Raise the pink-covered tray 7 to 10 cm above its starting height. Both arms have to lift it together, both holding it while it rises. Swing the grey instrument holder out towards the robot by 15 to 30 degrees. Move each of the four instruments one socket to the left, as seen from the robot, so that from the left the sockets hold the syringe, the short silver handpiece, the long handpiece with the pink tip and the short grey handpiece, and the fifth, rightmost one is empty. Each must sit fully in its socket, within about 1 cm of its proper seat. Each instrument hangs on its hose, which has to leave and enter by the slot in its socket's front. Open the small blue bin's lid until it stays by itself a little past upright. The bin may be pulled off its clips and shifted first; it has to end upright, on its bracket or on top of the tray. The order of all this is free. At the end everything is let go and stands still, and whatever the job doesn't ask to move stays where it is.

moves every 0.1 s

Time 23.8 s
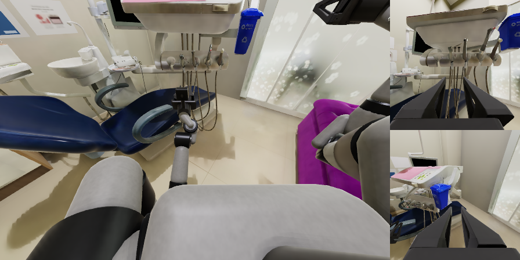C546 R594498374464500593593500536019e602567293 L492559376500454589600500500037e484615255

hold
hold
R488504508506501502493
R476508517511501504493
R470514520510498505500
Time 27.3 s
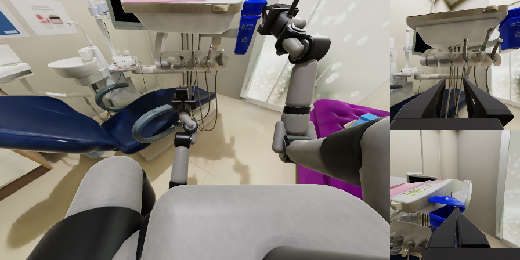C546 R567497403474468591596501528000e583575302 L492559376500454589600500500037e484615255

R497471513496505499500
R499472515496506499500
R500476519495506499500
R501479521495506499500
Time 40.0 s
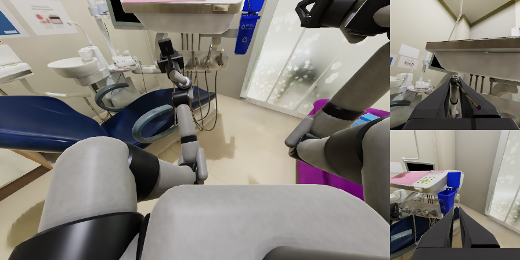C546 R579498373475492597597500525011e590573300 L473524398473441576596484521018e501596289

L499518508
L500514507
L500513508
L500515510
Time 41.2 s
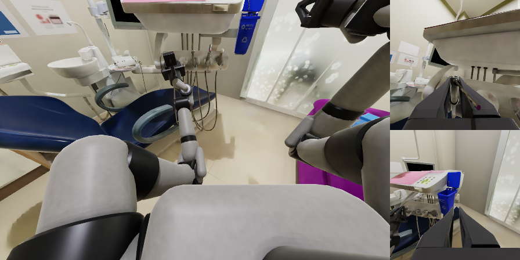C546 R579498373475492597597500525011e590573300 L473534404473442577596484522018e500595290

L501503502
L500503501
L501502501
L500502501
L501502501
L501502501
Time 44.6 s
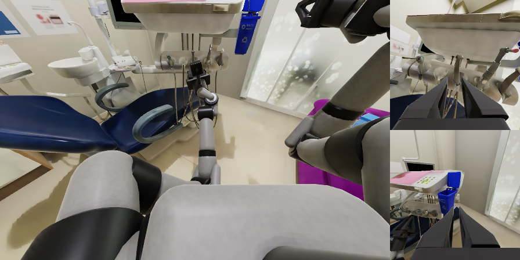C546 R579498373475492597597500525011e590573300 L502541395476450583596476513029e510599277

L502491503
L503497500
L503498500
L502498500
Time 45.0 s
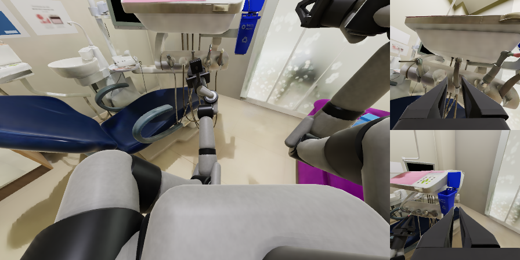C546 R579498373475492597597500525011e590573300 L502540395477450583596476512029e510598278

L501498500
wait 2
L500495505
L499491510
L497489513
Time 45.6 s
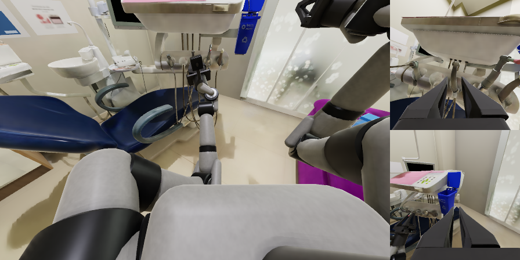C546 R579498373475492597597500525011e590573300 L503537397478449583596476511029e511597280

L496491514
L498496509499501499471e494497509
L499499503500501499471e493501505
L499502500500500500486
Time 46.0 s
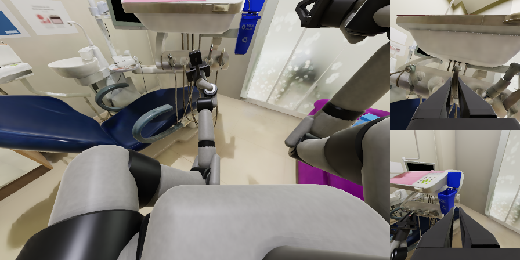C546 R579498373475492597597500525011e590573300 L502534401478449583597476510013e510595284

L499502500500499500489
L498502500500499500489
L498502500500499500489
L499502500
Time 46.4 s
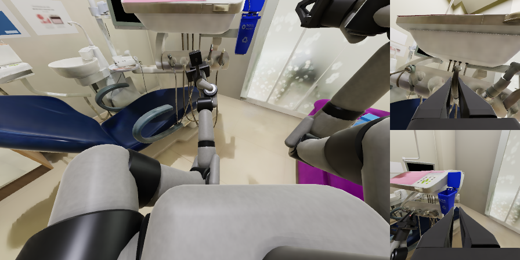C546 R579498373475492597597500525011e590573300 L502535401478449583597476511013e510595284

hold
hold
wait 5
L500494498496500500490
L500486495493500500490
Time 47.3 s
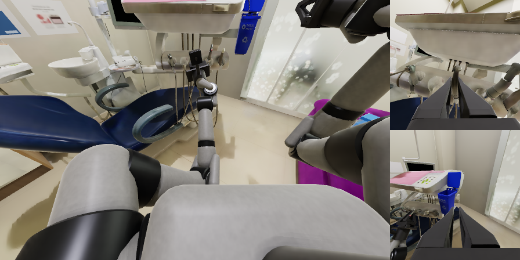C546 R579498373475492597597500525011e590573300 L502534401478453585597477512013e510595284

L499477490491500500490
L499471487491500500490
L499466482496500499490
L500462479e498495506
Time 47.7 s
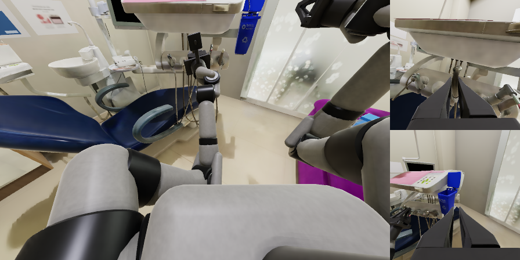C546 R579498373475492597597500525011e590573300 L501527396477464590596478516013e511593284

L502464478e496497505
L503465477
L503478475
L503485472
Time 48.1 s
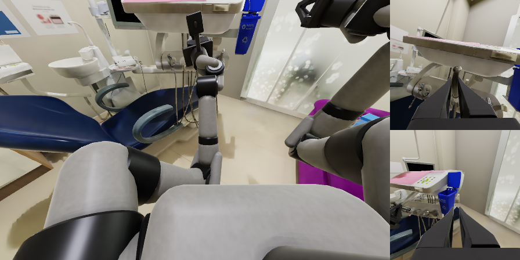C546 R579498373475492597597500525011e590573300 L502516387478462590596478514013e510593285

L501493474
L499499478
L496502485
L494500489e508502491
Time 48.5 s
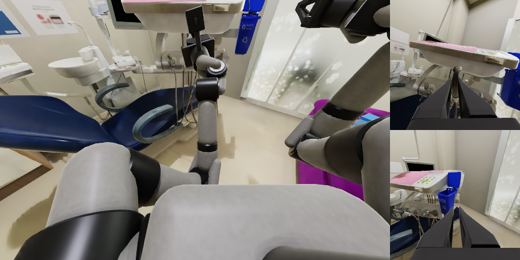C546 R579498373475492597597500525011e590573300 L501515380478461589597478514013e509596282

L485500494500498499490e511499493
L479500498500498497490
L481498498500497497490
L485498499
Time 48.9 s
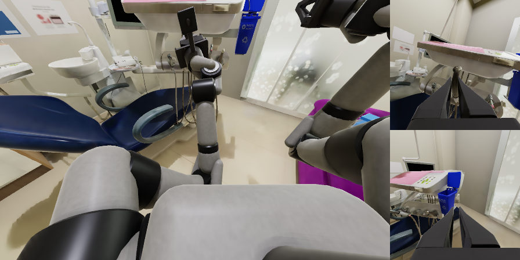C546 R579498373475492597597500525011e590573300 L496515379474462589596476518013e511596281

L485499500500499499490
L484499499500498498490
L489498498
L490498499
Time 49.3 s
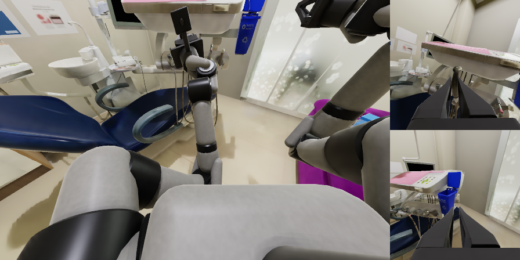C546 R579498373475492597597500525011e590573300 L491515379472463588595475520013e511595281

L492499499
L493498500501499499490
L492498501
L492499501
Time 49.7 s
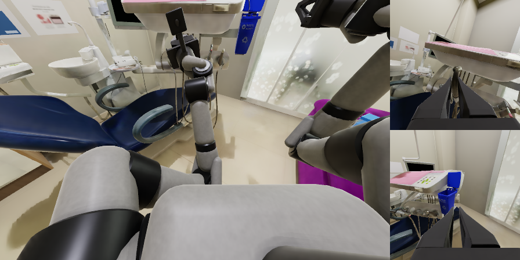C546 R579498373475492597597500525011e590573300 L488516380470463588594474521013e511595281

L496498500
L499497500
L499496499
L500497499
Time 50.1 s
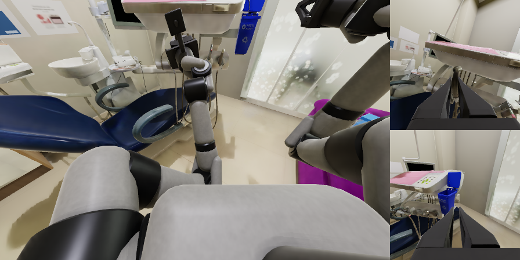C546 R579498373475492597597500525011e590573300 L487516380470464588594474522013e511595282

L500498499
L500498499
L500497499
L499498499
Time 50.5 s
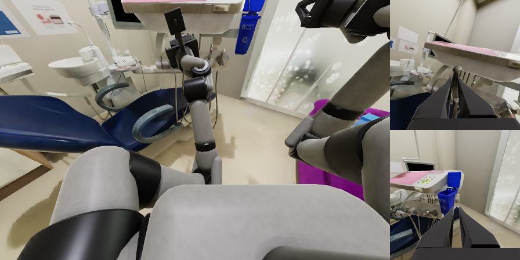C546 R579498373475492597597500525011e590573300 L487516380471463588594474521013e512595282

L499499499
hold
hold
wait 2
L498501508
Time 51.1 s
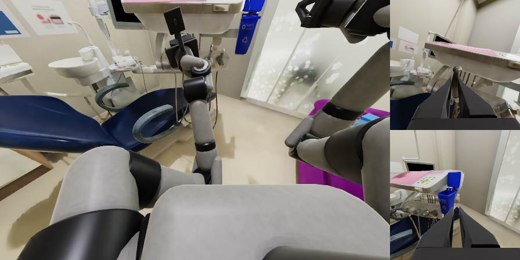C546 R579498373475492597597500525011e590573300 L487515380470462588594474521013e512594282

L496501517
L499503524
L504498523
L505500519e493495512
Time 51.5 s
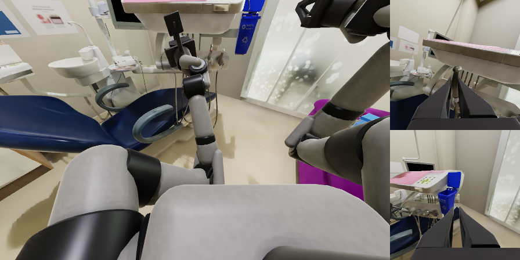C546 R579498373475492597597500525011e590573300 L485517388469463588594474522013e513592285

L504505516e490499510
L504510513
L505514512
L504516512
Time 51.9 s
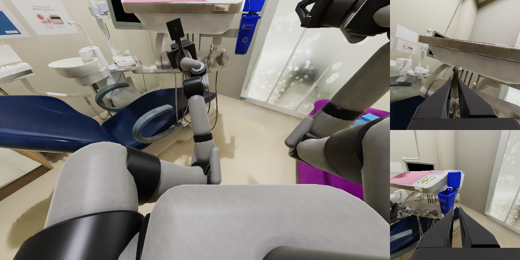C546 R579498373475492597597500525011e590573300 L485520393470462587594474521013e511592286

L503518512
L504521513e490505501
L504522513e490506501
L504514509
